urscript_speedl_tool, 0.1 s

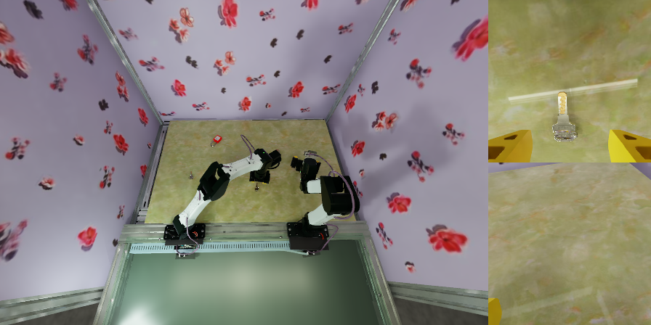R 345 899 527, 23 44 87, 97 0 -25, 94. L 78 924 407, -2 100 -1, 99 1 -13, 46. Camera 973, 0 87 49, 100 0 0

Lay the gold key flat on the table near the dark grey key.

speedl(in_tool([0.000, 0.000, 0.000, 0.00, 0.00, 0.00]), a=5) # right
rq_move(0) # right
speedl(in_tool([-0.001, -0.010, 0.033, 0.00, 0.00, 0.00]), a=5) # left
rq_move(168) # left
